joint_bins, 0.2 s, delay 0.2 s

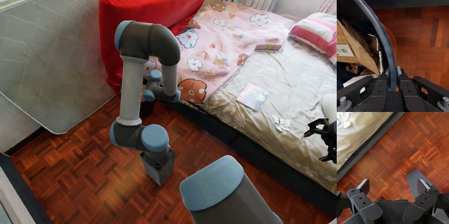R joints -204 -116 117 -90 -90 18, 333 -250 718, 0 0 -100, -68 -74 0, 85. L joints -152 -51 131 -175 -79 25, 322 622 298, -1 21 -98, 5 -98 -21, 9. Camera -194 10 1275, 43 37 -83, 66 -75 1

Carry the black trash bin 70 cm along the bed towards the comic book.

128 128 128 128 128 128 255 128 128 127 128 128 128 0
